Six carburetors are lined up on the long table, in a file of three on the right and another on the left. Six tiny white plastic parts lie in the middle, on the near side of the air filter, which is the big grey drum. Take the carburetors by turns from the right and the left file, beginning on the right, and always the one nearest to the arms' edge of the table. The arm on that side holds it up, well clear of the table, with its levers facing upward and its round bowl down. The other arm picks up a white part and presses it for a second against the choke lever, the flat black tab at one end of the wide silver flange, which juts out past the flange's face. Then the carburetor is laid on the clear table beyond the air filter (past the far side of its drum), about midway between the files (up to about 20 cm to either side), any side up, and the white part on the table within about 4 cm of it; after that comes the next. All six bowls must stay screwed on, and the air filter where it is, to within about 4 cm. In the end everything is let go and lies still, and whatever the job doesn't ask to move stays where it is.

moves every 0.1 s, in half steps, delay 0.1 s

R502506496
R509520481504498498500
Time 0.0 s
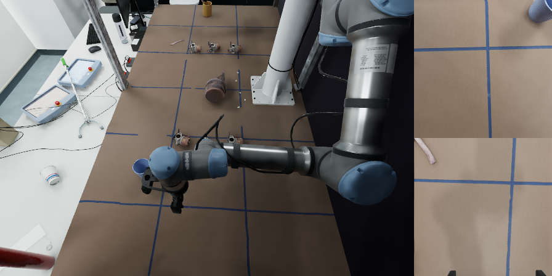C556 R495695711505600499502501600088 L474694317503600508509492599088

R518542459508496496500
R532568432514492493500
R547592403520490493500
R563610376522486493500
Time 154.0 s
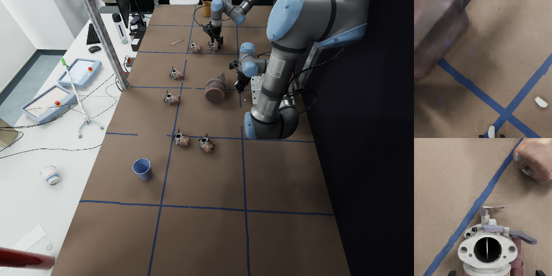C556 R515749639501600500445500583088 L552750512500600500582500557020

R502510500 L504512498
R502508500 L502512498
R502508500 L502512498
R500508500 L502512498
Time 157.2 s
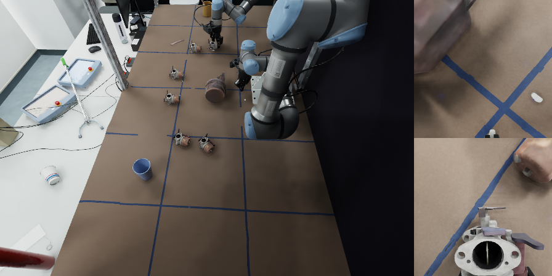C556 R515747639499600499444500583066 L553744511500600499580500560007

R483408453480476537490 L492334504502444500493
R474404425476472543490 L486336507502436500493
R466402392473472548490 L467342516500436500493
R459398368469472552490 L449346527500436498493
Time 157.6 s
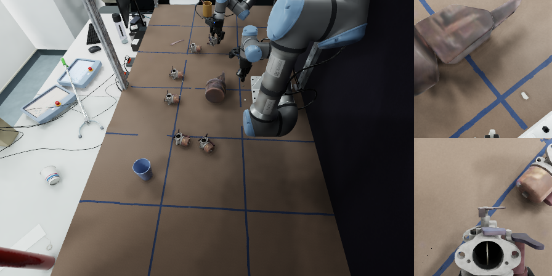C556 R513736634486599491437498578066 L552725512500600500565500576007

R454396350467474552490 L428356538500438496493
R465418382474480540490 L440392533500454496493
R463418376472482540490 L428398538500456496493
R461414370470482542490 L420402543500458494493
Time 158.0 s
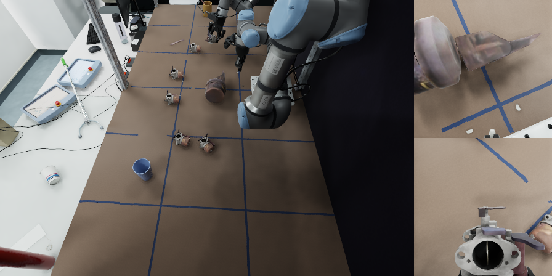C556 R508724619468592477430493571066 L545708515501600500545500589007

R456406356467482546490 L409398549498456492493
R453398344463484548490 L399392554497452488493
R463420378470488538490 L420416545499462490493
R463418374468490538490 L416412545499462490493
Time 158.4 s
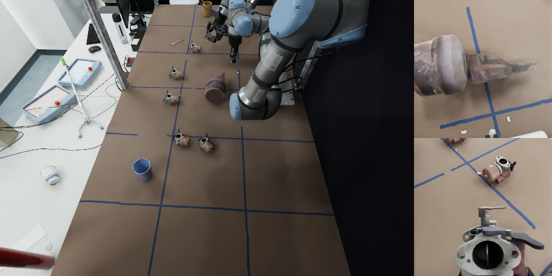C556 R502714603454581463427489567066 L535697521505600499528499596007

R463414370464492538490 L412410547499460488493
R458408358460492540490 L405402551499456484493
R453400346456494543490 L397394556501454482493
R465422380466496532490 L418416545501464486493
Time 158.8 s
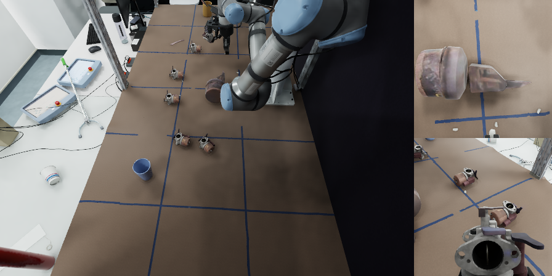C556 R498703587444566450426487566066 L525686526510599500512499599007

R463420378464498532490 L416412547501462484493
R463418374462498532490 L412408547501460482493
R458408360456500535490 L405400553503456480493
R455400348450502535490 L397392558503452478493
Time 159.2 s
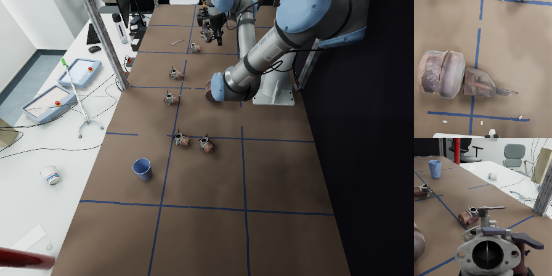C556 R493693571436549440427487567066 L515676532517599503495498600007

R465422380461502526490 L418414545503464484493
R465420378459504526490 L416412547503462482493
R463416374457506524490 L412408547503462482493
R458408360451506527490 L405400553503456482493
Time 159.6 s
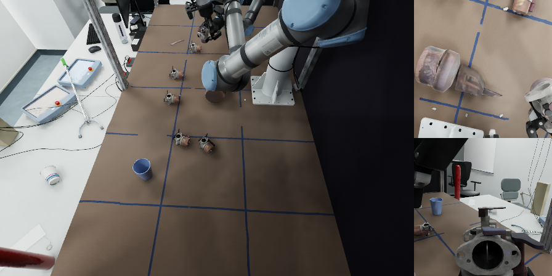C556 R488682555431529434429490570066 L504665538524597507477499597007

R460408362451508525490 L405400553503456482493
R460412366453508523490 L407402551503458484493
R472434401465506516490 L430426538503470490493
R482458435476504509490 L453450525504480494493
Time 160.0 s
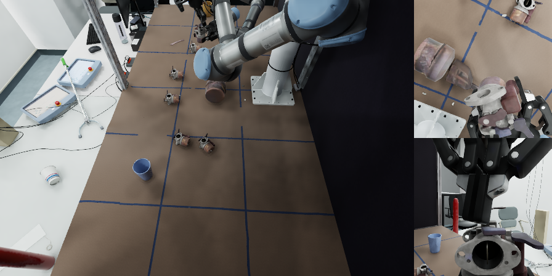C556 R483672539427508432432496573066 L493654544530595513461500592007

R492476462486502505490 L473470514502490496493
R497490480492502502490 L486482509
R499496490 L492488504
R500500494 L496492502
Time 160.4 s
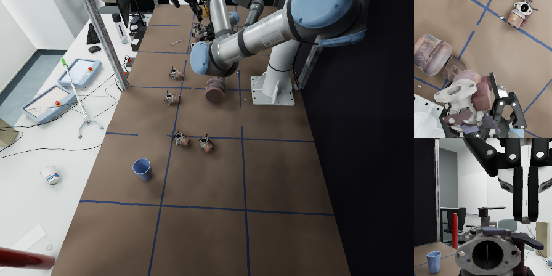C556 R481667533426501433433500574066 L489650546531594515455500589007

L498494502
hold
hold
hold
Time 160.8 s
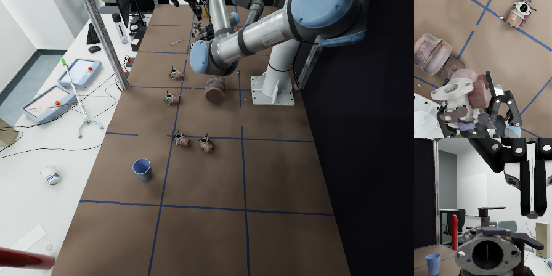C556 R481667533425500433433500575066 L488649546531594515455500589007

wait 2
L504504500
L508508502
L510510501
L512512503
L512512501
L510512501
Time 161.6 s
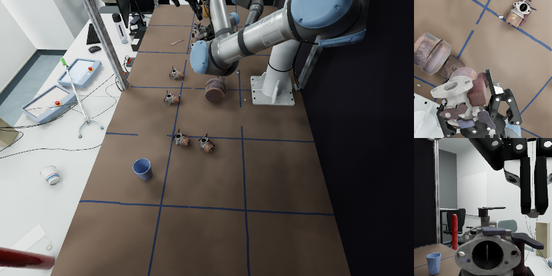C556 R481668533426500433433500574066 L489649547531594516455500589007

L508514502
L508514502
L506514502
L506512500
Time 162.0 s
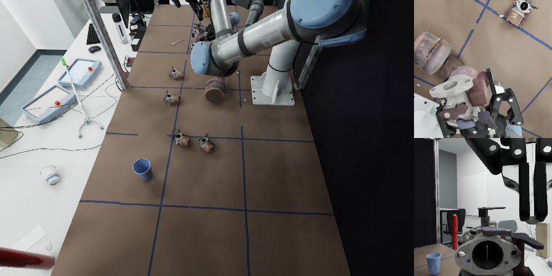C556 R481668533426500433433500574066 L490650547531594516455500589007

L506512500
L504512500
L504512500
L504512502
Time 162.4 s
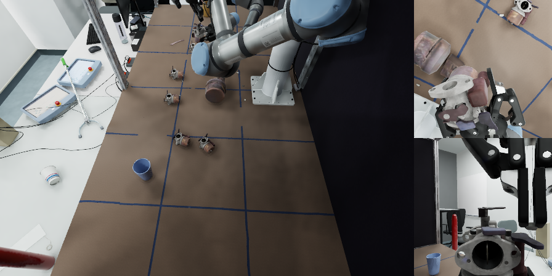C556 R481668533426500433433500574066 L490651547531594516455500589007

L504512502
L504514502
L504514500
L504514500
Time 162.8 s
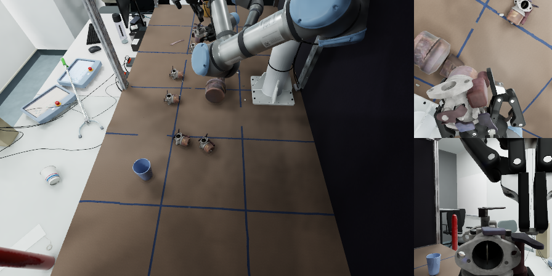C556 R481668533425500433433500575066 L491652547531594516455500589007

L504512500
L504508500
L504506500
L504506500
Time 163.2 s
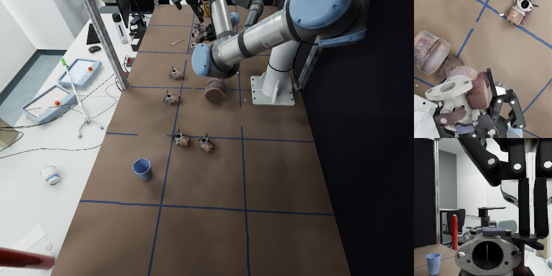C556 R481668533425500433433500575066 L491652548531594516455500589007

L502506498
L502504498
L500504498
hold
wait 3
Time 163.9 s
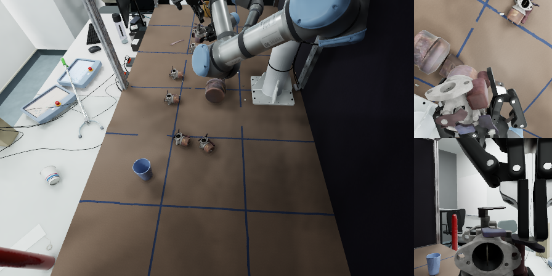C556 R481668533425500433433500575066 L491653548531594516455500589007

hold
hold
hold
hold
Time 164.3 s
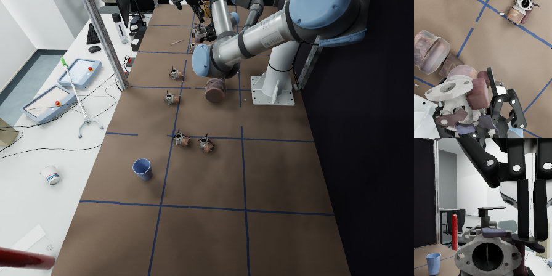C556 R481668533425500433433500575066 L491653548531594516455500589007

hold
hold
hold
hold
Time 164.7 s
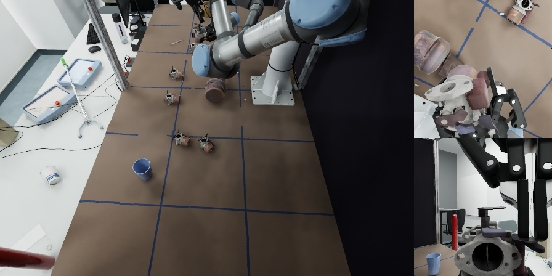C556 R481668533425500433433500575066 L491653548531594516455500589007

hold
hold
L498484492
L497464486
L490434461500508508493
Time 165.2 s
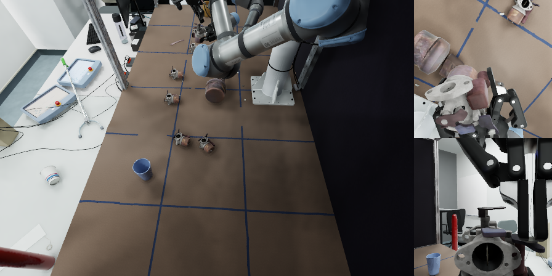C556 R481668533426500433433500574066 L491653547531594515455500589007

L481404439501518518493
L475390415501530526493
L468386396500538530493
L465388382498544532493
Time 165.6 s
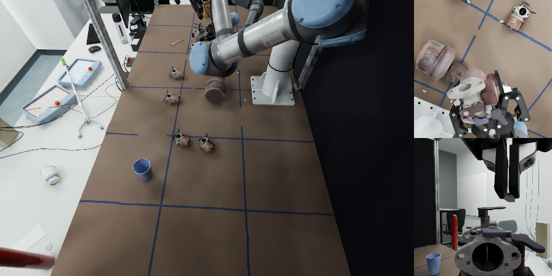C556 R481668533426500433433500574066 L490644541527595514461498592007

L463390374496546532493
L465402378494544530493
L467410384492540529493
L477436415493530520493
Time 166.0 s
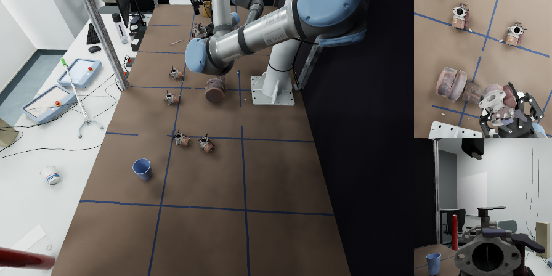C556 R481668533426500433433500574066 L485631526516598508479495598007

L485456443497520514493
L490474468498510508493
L495484484500506504493
L496490492
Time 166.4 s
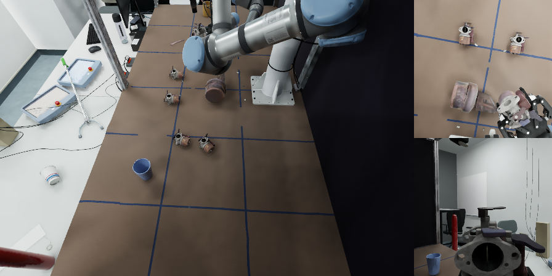C556 R481668533426500433433500574066 L483625518510599505489496599007

L498494496
L498496498
hold
hold
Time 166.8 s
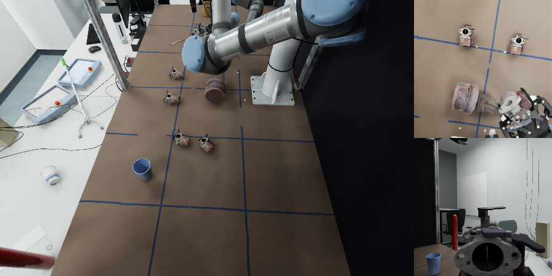C556 R481668533425500433433500575066 L483625517509599505490496599007

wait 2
R500502498502500498490
R496514492506498496490
R491530482509496489490
R482552473515496483490
R476576465523494475490
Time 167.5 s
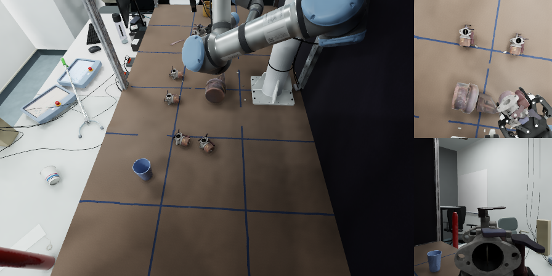C556 R481669532426503433433500574066 L483624517509599505490496599007

R468602460528494464490
R464626462534496456490
R458648470537500448490
R457666482541504440490
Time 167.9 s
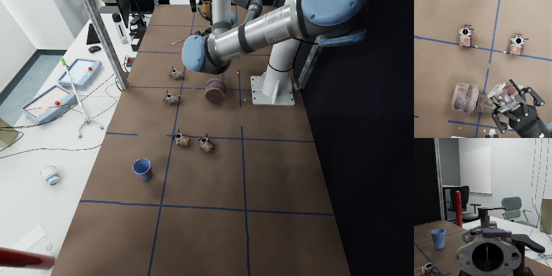C556 R477680527429520432431501572066 L483624517509599505490496599007

R458680500544510431490
R463688520544516423490
R468690542545522417490
R478688565545530413490
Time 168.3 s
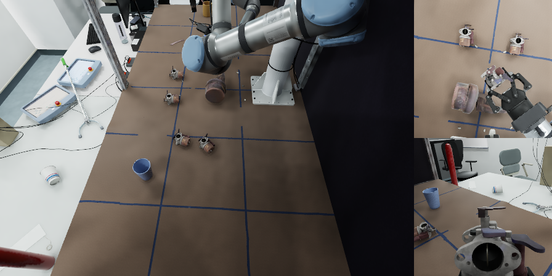C556 R473701526437550440434507575066 L483624518509599505490496599007

R487678585543538413490
R498664602543546413490
R508644614541554416490
R519624619539558418490
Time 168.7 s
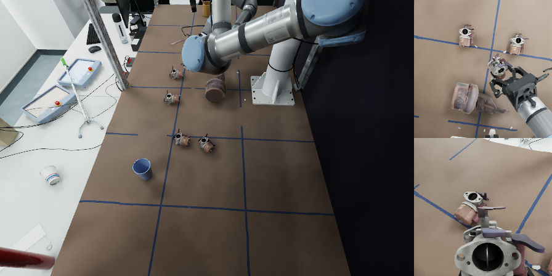C556 R471723535454579460449513585066 L483624518509599505490496599007

R527602621538562422490
R533580616534562428490
R536560608532560436490
R537544596529556444490
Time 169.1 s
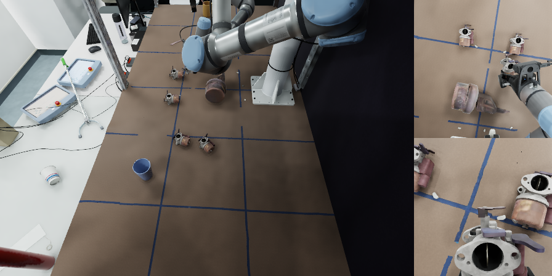C556 R473736549476596483476511596066 L483624518509599505490496599007

R535530580523550453490
R530520562520542463490
R521512545515530473490
R514506529509520483490
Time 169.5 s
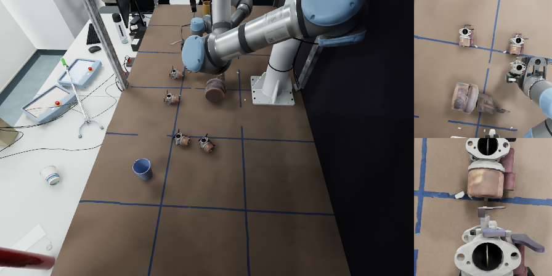C556 R478740559495600497498503600066 L483624518509599505490496599007

R507502518506512492490
R503502510502506496490
R500500504
hold
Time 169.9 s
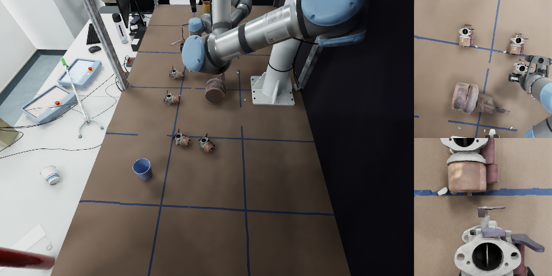C556 R479741562500600500505500600066 L483624518510599505490496599007

hold
R498520500
R498558500
R498576500
R502568498
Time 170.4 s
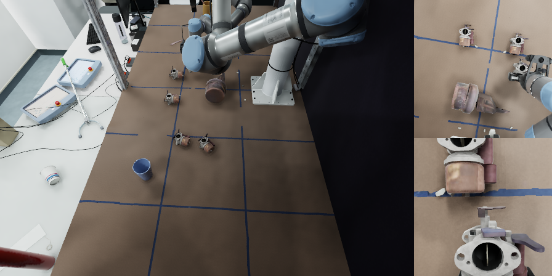C556 R479743562500600500506500600066 L483624518509599505490496599007

R502550498
R502530498
R502516498
R502508496
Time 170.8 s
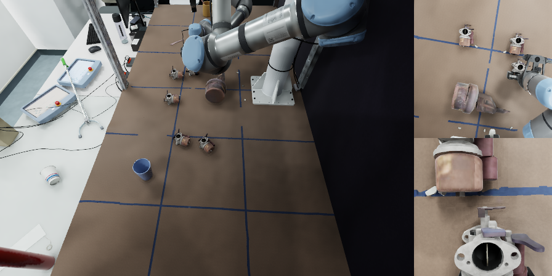C556 R479750562500600500506500600066 L483624518509599505490496599007

R502504496
R502502496
hold
hold
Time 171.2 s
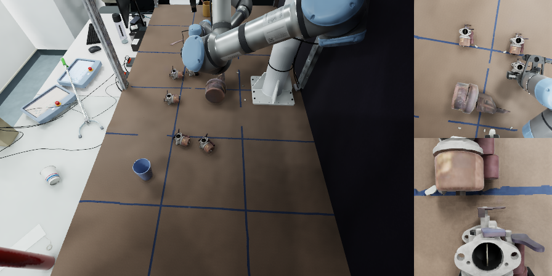C556 R479751562500600500505500600066 L483624518509599505490496599007

hold
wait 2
R500498502500500500514
R500498502500500500513
R502480502500500500513
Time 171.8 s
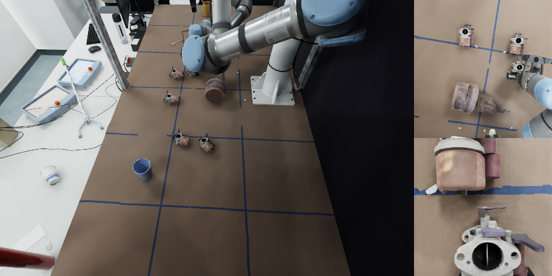C556 R479751562500600500505500600066 L483624518509599505490496599007

R504460502500500500512
R516426503500500500512
R526396505
R548380505500514500500
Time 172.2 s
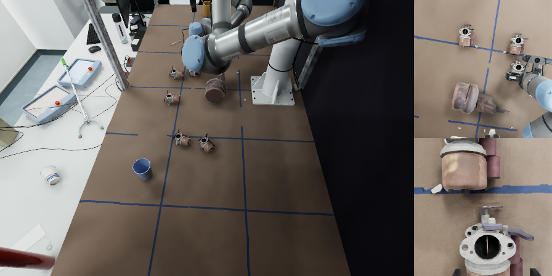C556 R480746561500600500505500600079 L483624518509599505490496599007

R564370506500526500500
R585374507500538500500
R599380508500544498500
R605398506500544498500
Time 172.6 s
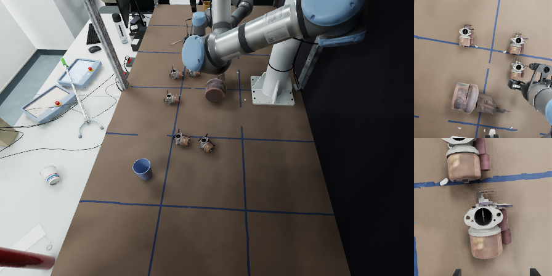C556 R487731562500600499514501599078 L483624518509599505490496599007

R605412506500544498500
R578438506500532500500
R552462505500522500500
R530480504500512500500
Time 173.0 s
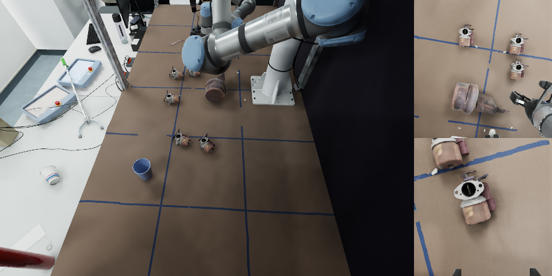C556 R498720562500600499530501595078 L483624518509599505490496599007

R516492503500506500500
R508498502
R504500502
hold
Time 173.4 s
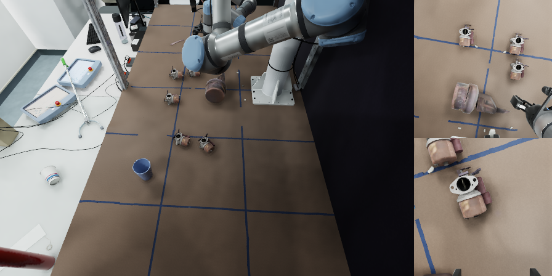C556 R501718562500600499534501594078 L483624518509599505490496599007

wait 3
R514510499502502500500
R554530497502506500500
R610556496504512500500
R670578494504518500500
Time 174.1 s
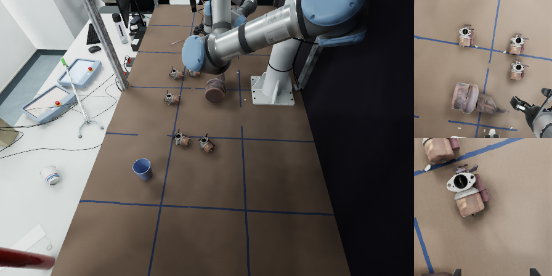C556 R504719562500600500535500594078 L483624518509599505490496599007

R720588498502524500500
R749586504500528500500
R699562505500522500500
R691548509498522500500
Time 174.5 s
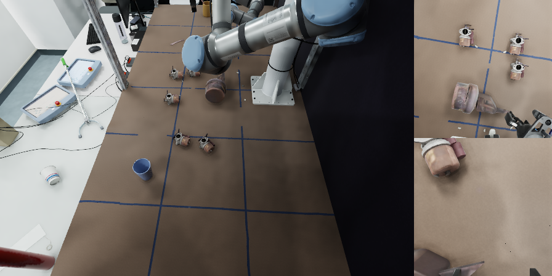C556 R527730562501600501543499590078 L483624518509599505490496599007

R669532511498520500500
R639522510498518500500
R599512506498512500500
R558506505498508500500
